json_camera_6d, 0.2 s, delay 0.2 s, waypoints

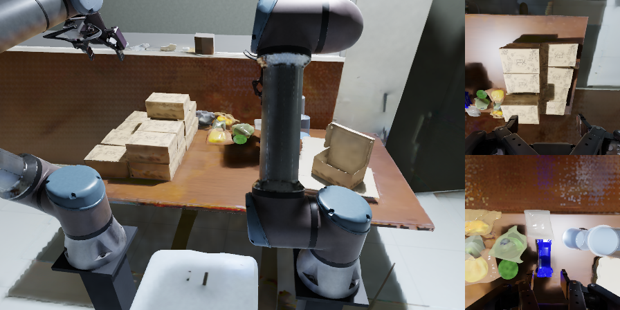R 149 -220 1227, 0 85 53, 99 7 -11, 44. L -382 -295 897, 6 51 86, -99 -5 9, 87. Camera 643, 0 -85 -53
{"right": {"position": [0.149, -0.220, 1.227], "rotation": [0.131, -0.526, 0.840, 0.991, 0.070, -0.110], "gripper": 0.044}, "left": {"position": [-0.382, -0.295, 0.897], "rotation": [-0.087, 0.862, -0.500, -0.995, -0.047, 0.092], "gripper": 0.087}}

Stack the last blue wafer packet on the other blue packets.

{"done": true}
